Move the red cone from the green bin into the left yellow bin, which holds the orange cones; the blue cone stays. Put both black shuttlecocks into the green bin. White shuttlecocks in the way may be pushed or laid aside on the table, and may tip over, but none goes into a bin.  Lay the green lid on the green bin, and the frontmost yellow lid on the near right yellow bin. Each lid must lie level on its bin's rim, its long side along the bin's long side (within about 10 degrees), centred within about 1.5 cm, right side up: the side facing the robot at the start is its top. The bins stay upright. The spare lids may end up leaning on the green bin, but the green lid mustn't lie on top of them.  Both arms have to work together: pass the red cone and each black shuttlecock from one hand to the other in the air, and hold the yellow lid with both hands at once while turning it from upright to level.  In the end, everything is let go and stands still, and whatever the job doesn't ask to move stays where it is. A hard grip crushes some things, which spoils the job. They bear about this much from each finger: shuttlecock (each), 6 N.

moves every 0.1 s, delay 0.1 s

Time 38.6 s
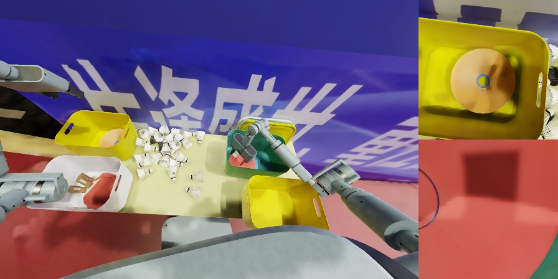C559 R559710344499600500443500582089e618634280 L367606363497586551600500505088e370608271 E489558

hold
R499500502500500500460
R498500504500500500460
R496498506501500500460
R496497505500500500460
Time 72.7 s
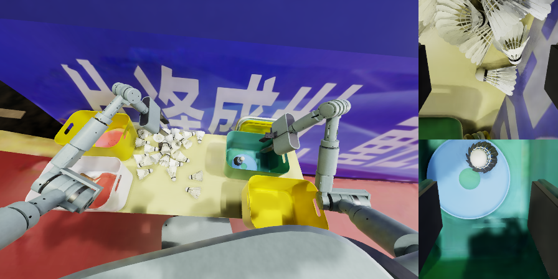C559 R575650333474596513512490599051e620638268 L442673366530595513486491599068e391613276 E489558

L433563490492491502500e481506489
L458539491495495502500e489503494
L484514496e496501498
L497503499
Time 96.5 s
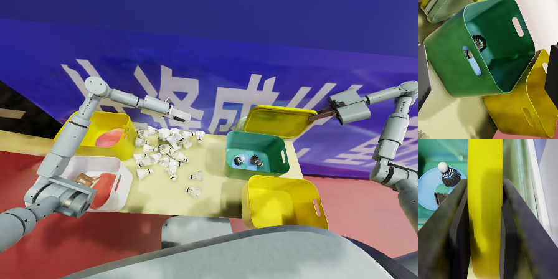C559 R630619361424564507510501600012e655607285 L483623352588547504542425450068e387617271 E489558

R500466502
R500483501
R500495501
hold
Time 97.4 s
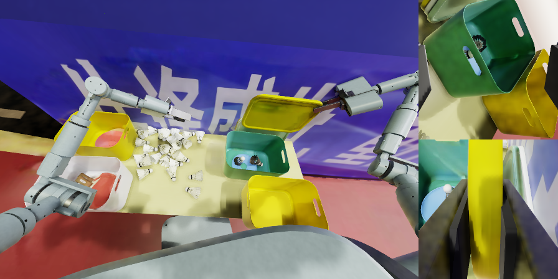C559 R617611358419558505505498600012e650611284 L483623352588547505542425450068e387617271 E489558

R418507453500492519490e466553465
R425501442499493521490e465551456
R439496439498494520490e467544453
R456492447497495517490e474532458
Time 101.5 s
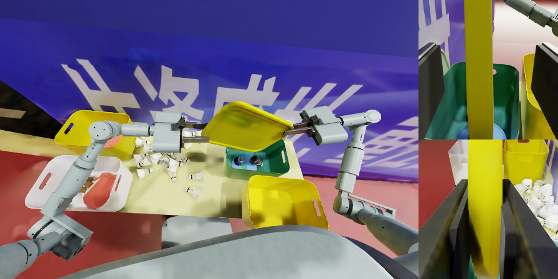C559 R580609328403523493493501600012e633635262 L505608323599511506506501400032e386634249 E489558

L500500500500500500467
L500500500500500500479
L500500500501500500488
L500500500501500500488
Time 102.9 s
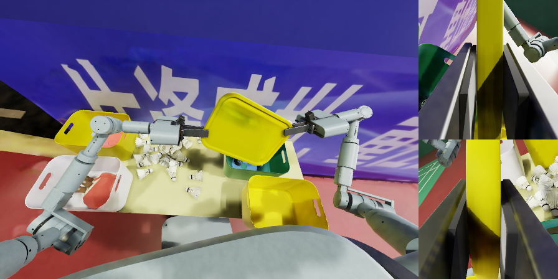C559 R580609328404519482494553585013e633633267 L505608324600510501506448415012e386632252 E489558

R500499500482500499500 L500500500481500498490
R500499500482500498500 L500499500481500499490
R501500500482499498500 L500499500482500499490
R500500500482499499500 L500499500482500498490
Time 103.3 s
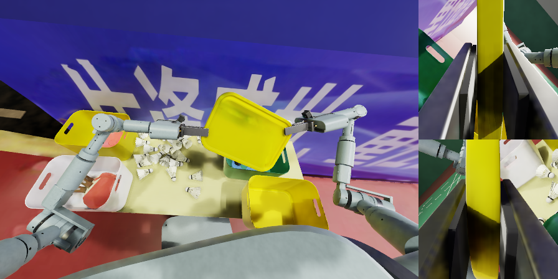C559 R580609327404515476495574567013e633632269 L505608324600508498505426433012e386631253 E489558

R500500501482500499500 L500500500481500498490
R500500500482500499500 L500500500481500499490
R500500500482500499500 L500500500481500499490
R500500500482500498500 L500499500481500498490
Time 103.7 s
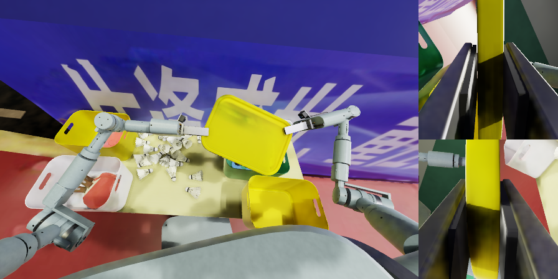C559 R580609328404510473497590543013e633632271 L505608324600505497503410457012e386631254 E489558

R500500500482500498500 L500499500481500498490
R500499500482500499500 L500500500481500499490
R500500500482500499500 L500500500481500499490
R500500500482500499500 L500500500481500498490
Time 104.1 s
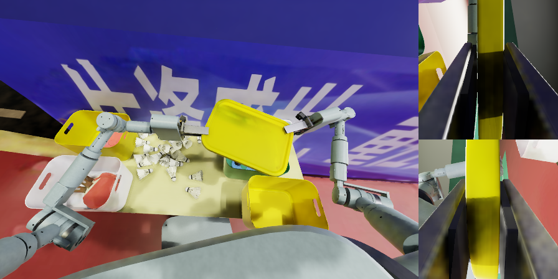C559 R580608328404504471499599516013e633632271 L505608324600502496501401484012e386631254 E489558

R500500500482500499500 L500500500481500498490
R500500500490500499500 L500500500489500499490
hold
hold
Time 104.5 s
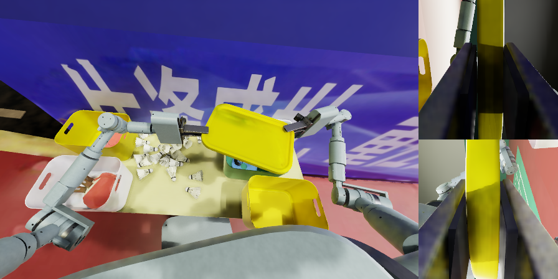C559 R580608328404500471500600500013e632632271 L505608324600500496500400500012e385631254 E489558

hold
R500501500501500500540
R500500500501500500540
R500500500501500500540
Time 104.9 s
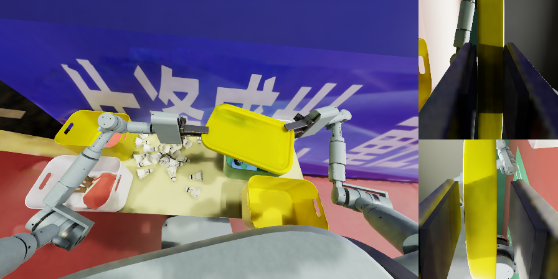C559 R580608328404500471500600499056e632632271 L505608324600500495500400500012e385631254 E489558

R500500500500500501540
R500500500500500501525
R500500500500500500506
hold
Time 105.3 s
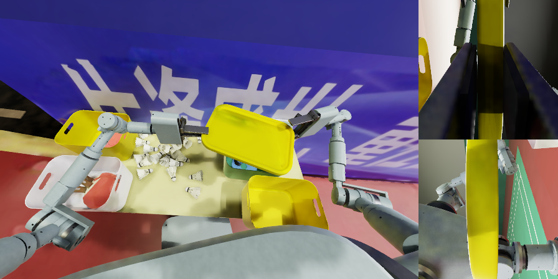C559 R580608328404500471500600499089e633632271 L505608324600500495500400500012e385631254 E489558

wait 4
R508495502
R515490505
R525478509
R532468511
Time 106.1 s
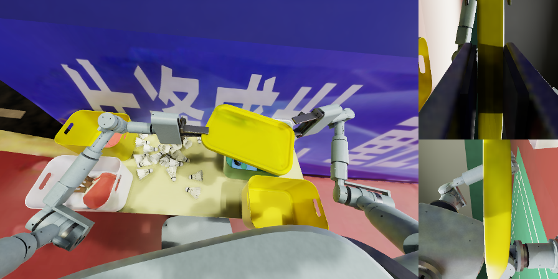C559 R586604330404500471500600499089e635629274 L505608324600500495500400500012e385631254 E489558

R528466510
R521469507
R511483504
R503496501
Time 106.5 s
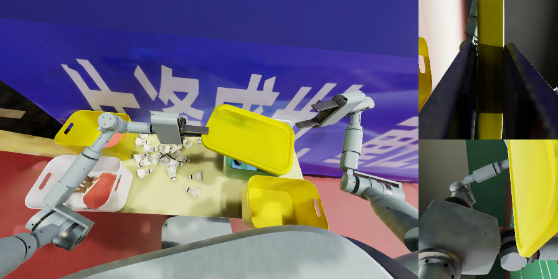C559 R595592333404499471500600500089e639623280 L505608324600500495500400500012e385631254 E489558

hold
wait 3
L503505497e501503497
L510520490500499501490e506510487
L519538480499497501490e512520472
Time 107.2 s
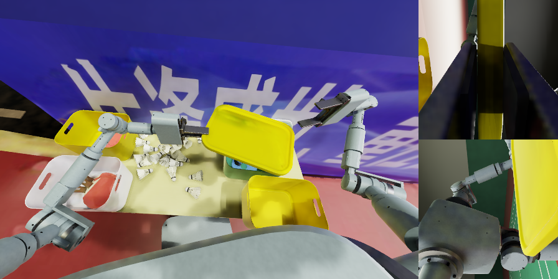C559 R595592333404500471500600500089e640623280 L507612322600501496501400500012e387633250 E489558

L529552468499496500490e518527458
L536560456498496501490e524530446
L541561445498496501490e529529435
L544555436499495500490e531525426
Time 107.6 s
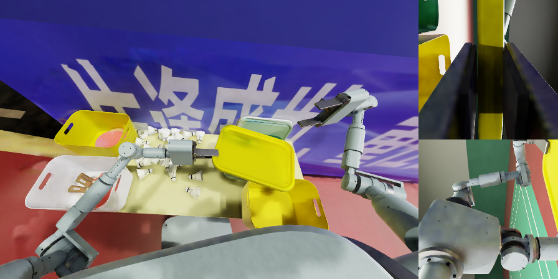C559 R595592333404500471500600500089e640623280 L520636306600502503502400500012e395643230 E489558

L545546430499494499490e533519419
L544535429500493498490e533511417
L541523431500493498490e533503419
L536512437499493499490e531495425
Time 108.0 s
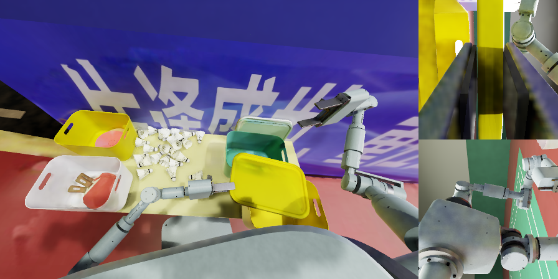C559 R595592333404500471500600500089e640623280 L540652275599501514501400499012e409648195 E489558

L531503447500493499490e528490433
L524498458500494499490e523488446
L517496470500495499490e517488460
L510496482e510492476
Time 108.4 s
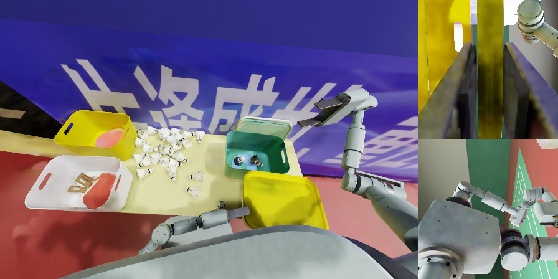C559 R595592333404500471500600500089e640623280 L548652260598500522501400498012e416645176 E489558

L504498493e504497491
hold
hold
hold
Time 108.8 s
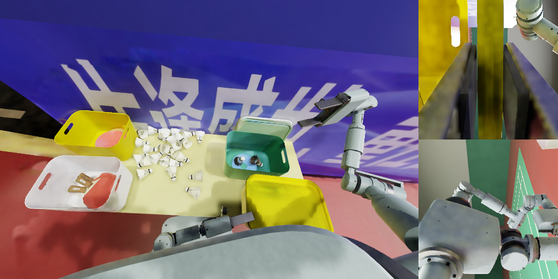C559 R595592333404500471500600500089e640623280 L549652257597500523500400499012e418644172 E489558

hold
L500510499e498501501
L498527500e493503506
L497531502499499500490e492503507
L497517502e495502504
L499504500
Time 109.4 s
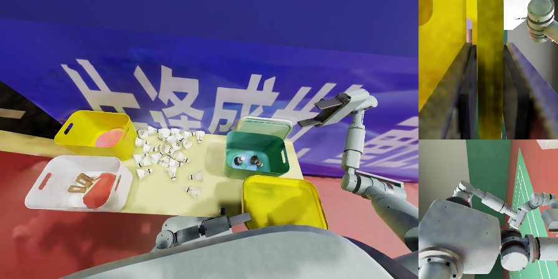C559 R595592333404500471500600500089e640623280 L548661258597500524500400500012e417645173 E489558

hold
hold
hold
L500500500500500500532
L500500500500500500532
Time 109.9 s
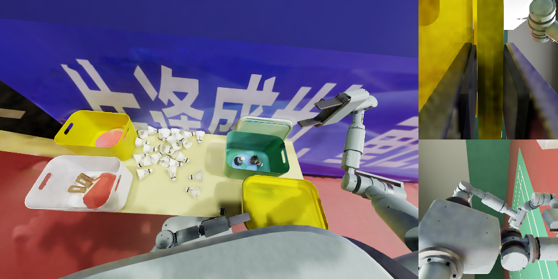C559 R595592333404500471500600500089e640623280 L548661258597500524500400500023e416645174 E489558

L500500500500500500521
hold
hold
hold
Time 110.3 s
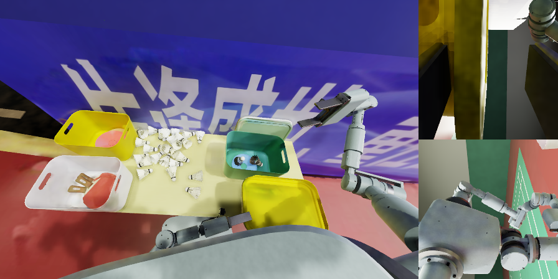C559 R595592333404500471500600500089e640623280 L548661258597500524500400500044e415645173 E489558

L490501497e493499494
L473502493500499500500e479497486
L469503492e476496484
L484503494e486498491
L496501498
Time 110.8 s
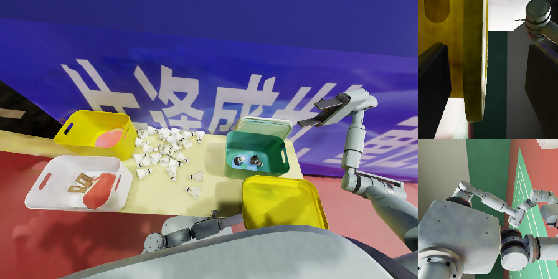C559 R595592333404500471500600500089e640623280 L539661256597500525500400499044e410644170 E489558

hold
hold
hold
R500500501504502500500 L500500500500499500462
R499500501507504500500 L500500500500499500462
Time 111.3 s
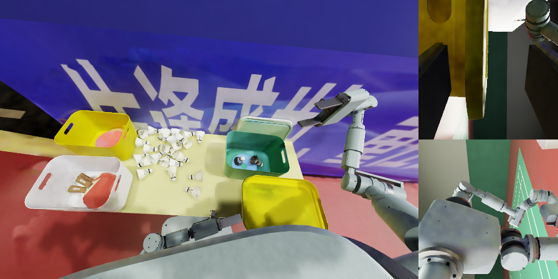C559 R595592333404500472500600502089e640623279 L539661256597500525500400499027e409644170 E489558

R500500500512506500500 L500500500500500500479
R500501500516507500500
R500501500516507499500 L505501502
R500501500516507498500 L509502503
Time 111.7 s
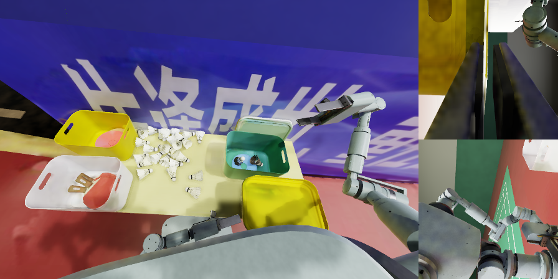C559 R595592333402505482501597522089e641625275 L539660256597499525499400499004e410644170 E489558

R501501500517507496500 L511501503
R501501500517506496500 L510501503
R500501500517505496500 L510501503
R500501500517505495500 L511501504
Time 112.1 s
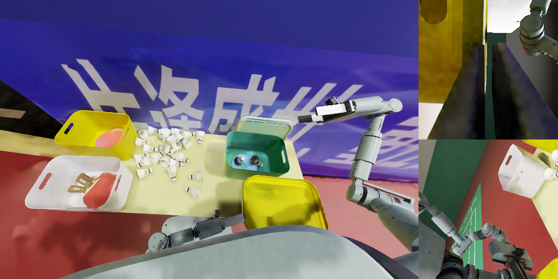C559 R595592333401514494510588546089e643626270 L544661257597499525499400500004e413644171 E489558

R500501500517505494500 L511501504
R501501500517504493500 L510501504
R501501499516503492500 L510501503
R500500500516502492500 L511501503
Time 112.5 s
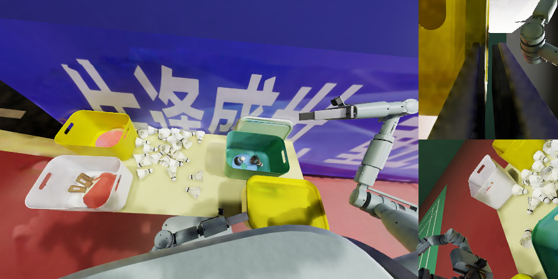C559 R595593333403525505521572566089e645627266 L548662258597499525499400500003e417645173 E489558

R500500500516501492500 L511501503
R501501500516501491500 L511501504
R501501500516501490500 L506500503
R500500500516500490500
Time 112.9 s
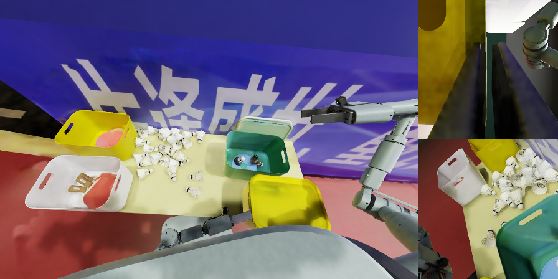C559 R595593333407535513531550581089e647626265 L552662260597499525499400499003e419645175 E489558

R500500500515499490500 L496499499
R501501501513499490500 L492499498e488501500
R501500500508499493500 L493499498e489501500
R501489500509498493500 L491482497
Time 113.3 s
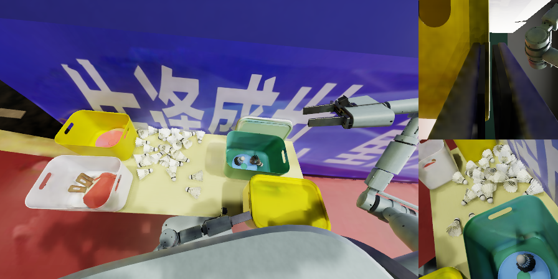C559 R595593333412544519535531588089e649624265 L550663259597500525500400499003e417645174 E489558

R500479501513497490500 L488465497
R500485501509498493500 L492477497
R501495500502500498500 L498494498
hold
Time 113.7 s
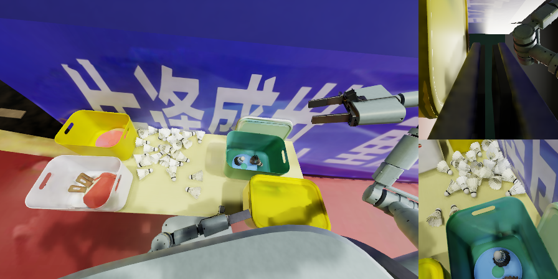C559 R595587334416550523535516592089e652620268 L547652259597499526499400498003e415645173 E489558

hold
hold
R501501502e500500500
R503504507501499500500e501499500
R506507514503498500500e503498499
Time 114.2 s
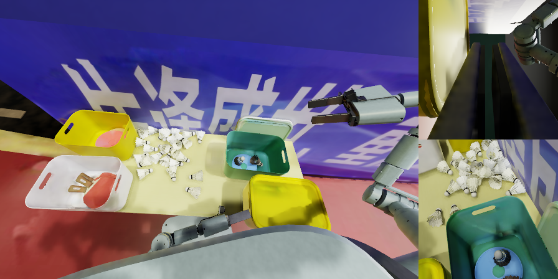C559 R595588334416550522534516592089e652620268 L547652259597499526499400498003e415645173 E489558

R510512521503498500500e504498499
R514518526503499500500e505497498
R517523530504499500500e506497498
R521530532505498499500e507496498
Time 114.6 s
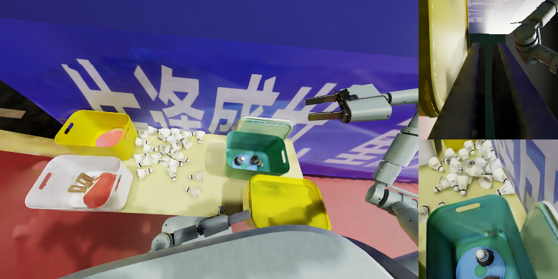C559 R601595345416548523532510594089e654619268 L547652259597499526499400498003e415645172 E489558

R525536533505498498500e507495498
R528542533504499497500e508495498
R530548530504500496500e508495497
R533552526504500495500e508495496
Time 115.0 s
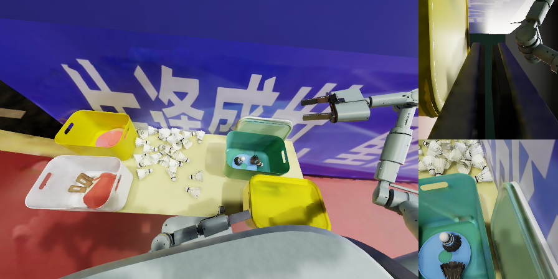C559 R613613359417550526530501595089e657617267 L547652259597499526499400498003e415645172 E489558

R536555521504500494500e508495497
R537556516504500493500e508495497
R536553511503499493500e507495498
R534550505502499493500e507495498
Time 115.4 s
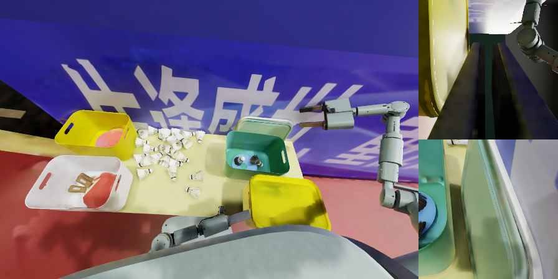C559 R628637366422557528529492595089e660615265 L547652259597499526499400498003e415645172 E489558

R532544502502499494500e506496497
R527536499501499495500e505496498
R520526498501500496500e503498498
R512515498e502499498
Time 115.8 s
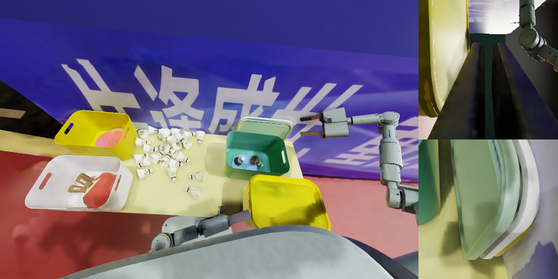C559 R639652367427562529527487595089e662614265 L547652259597499526499400498003e415645172 E489558

R504506499e501499499
hold
hold
hold
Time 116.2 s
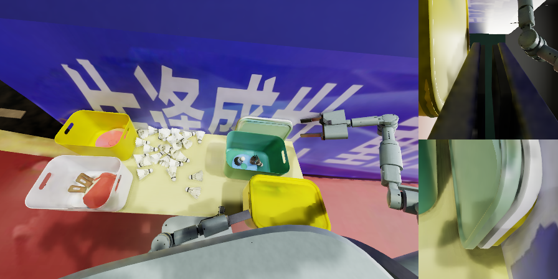C559 R640654366427562529527487595089e661615264 L547652259597499526499400498003e415645172 E489558

hold
R489509501e496505499
R468527503e486516496
R463531502e484519495
R479517500e491510498
R495504499
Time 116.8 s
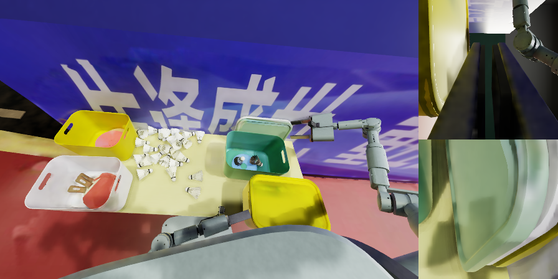C559 R629663368427562529527486595089e658618263 L547652259597499526499400498003e415645172 E489558

hold
hold
hold
R500499493e503500493
R500497481e507501480
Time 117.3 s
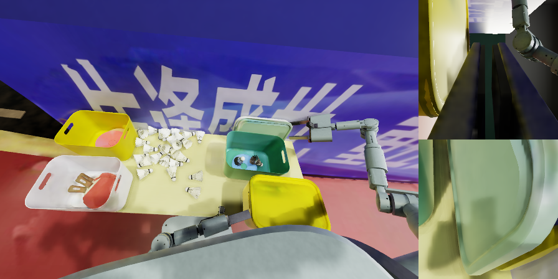C559 R629663367427562529527487595089e658619261 L547652259597499526499400498003e415645172 E489558

R500496478e508501477
R501499488e504500488
R501500497
hold
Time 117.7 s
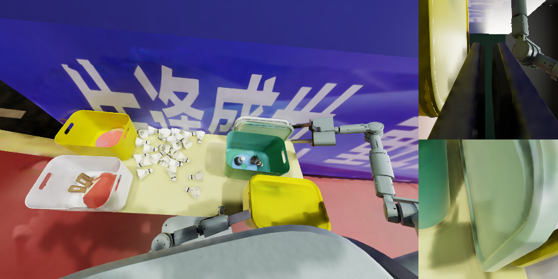C559 R629661361427562529527487595089e659619257 L547652259597499526499400498003e415645173 E489558

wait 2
R498505500498497499500e496500511
R494511499492490499500e486498535
R488508499489485501500e479494554
R486499502492488502500e482493545
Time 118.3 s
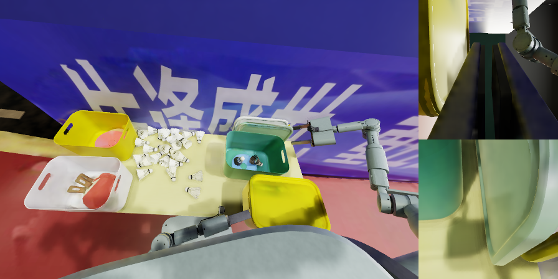C559 R628665360425565513514497599089e657618266 L547652259597499526499400499003e415645172 E489558

R492497503497495501500e491496520
R498498502
hold
hold
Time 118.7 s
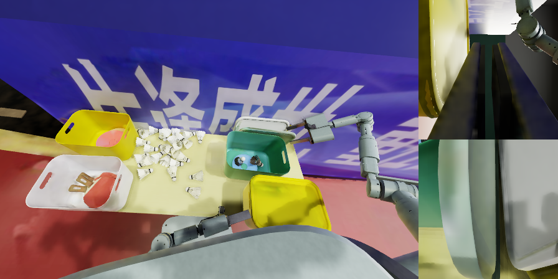C559 R626664360424564508510500600089e653617274 L547652259597499526499400499003e415645172 E489558

hold
R500500501500500500460 L500500500500500500540
R500500502500500500460 L500500500500500500540
R500500504500500500460 L500500500500500500540
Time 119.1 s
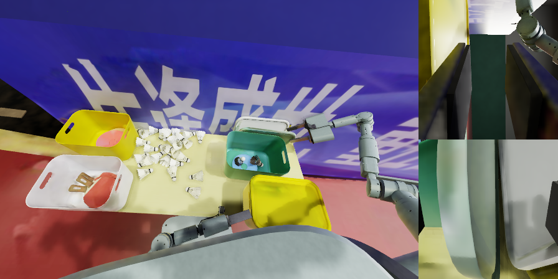C559 R626664361424564508510500599054e653617274 L547652259597499526499400499040e415645172 E489558

R501500505500500500460 L500500500500500500527e506498495
R501500505500500500460 L500499500500500500513e507498495
R500500505500500500477
R500500503500500500489
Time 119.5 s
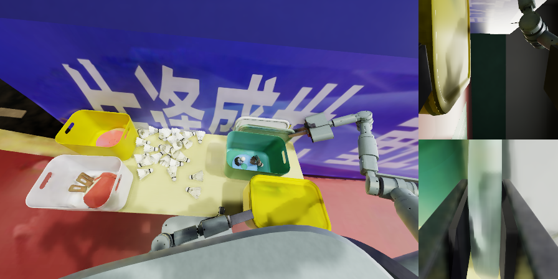C559 R626664362424564508510500600013e653616276 L547653259597499525499400499067e416644171 E489558

R500500501500500500489
R500500501500500500489
hold
R500495500 L498497503501500500500
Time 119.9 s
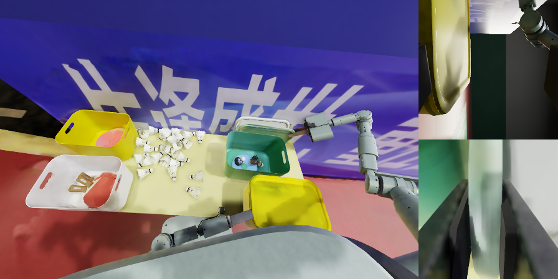C559 R626664363424564508510500600012e653616277 L547653259597499525499400499067e416644172 E489558

R500490500 L495494505502501501500
R500473500 L487482514507502501500
R500458500 L480472523511502501500
R501448501 L475466529513502501500e489507523
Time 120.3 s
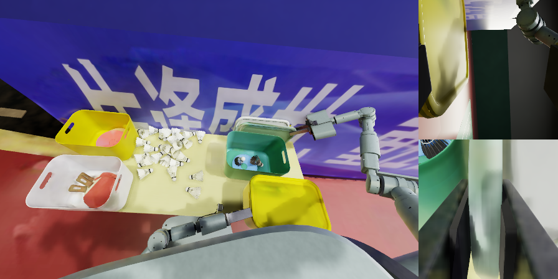C559 R626655362424565507510501600012e654614277 L542646263597498523500400490067e413646176 E489558

R501444501 L472463530515502502500e487507528
R501443501 L471462532515502502500
R501442501 L472462532515503502500
R501442502 L472462532515503501500
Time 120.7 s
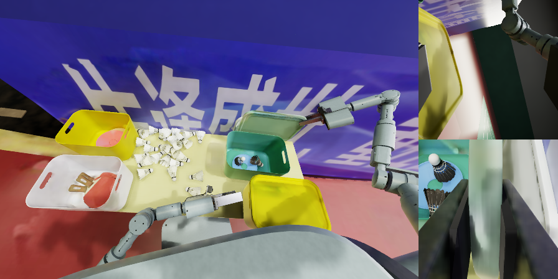C559 R626631362424565507510501600012e656609281 L531630276598496518502405469067e407648189 E489558

R500442502 L472462532515503501500
R500454502 L478470525512502502500
R501465502 L484478519509501501500
R501482501 L491489510505501500500
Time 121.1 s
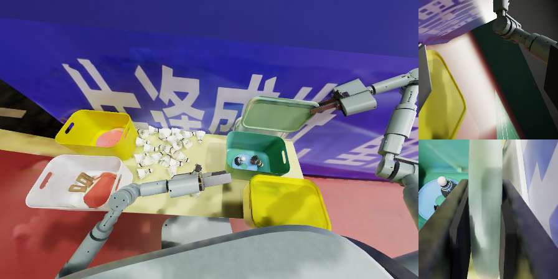C559 R626611363424565507509500600012e657603286 L522617287599494514501412453067e401649204 E489558

R500495501 L497497503
hold
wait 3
R498499498499501501490e500501499
R492499492495501503490e501504496
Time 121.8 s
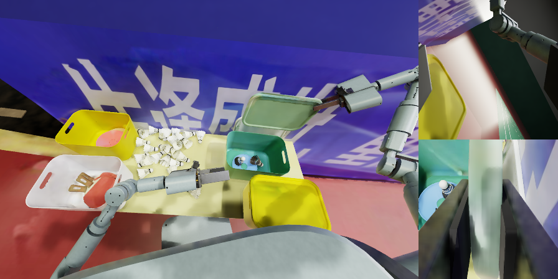C559 R625609363424564507510501599012e657603287 L521616288599494514501412452067e400649206 E489558

R485499484491501506490e502506491
R480498476487501508490e503510487
R477498469484501510490e504512483
R476496464481501510490e504513480
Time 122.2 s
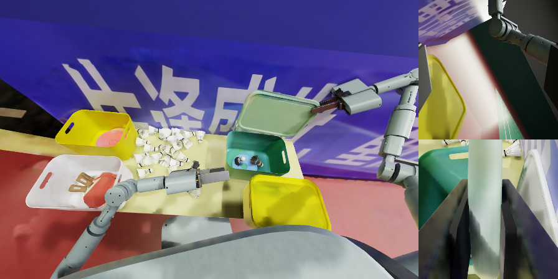C559 R617608354416554498511520597012e658606283 L521616288599494514501412452067e400649206 E489558

R477495460479500510490e505512480
R479493459479499510490e505511480
R483492461480498508490e504510481
R487492466482497507490e504507484
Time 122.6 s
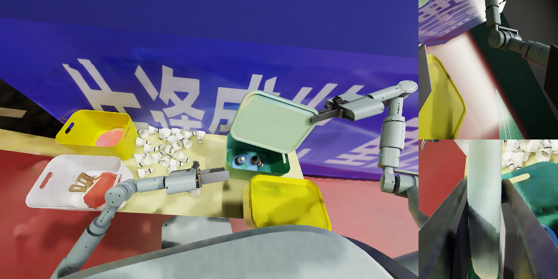C559 R608604337409539483505550586012e660610275 L521616288599494514501413452067e400649206 E489558

R491494474486498505490e503505487
R495497484492499503490e502504492
R498499494497499501490e500501497
hold
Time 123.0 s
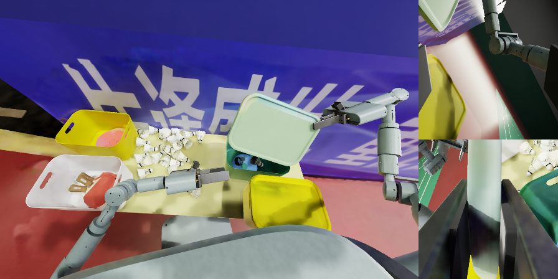C559 R605603330408531476500562579012e661612271 L521616288599494514501413452067e400649206 E489558

hold
hold
hold
L501501504502500501500e499500506
L503504513506502502500e496498522
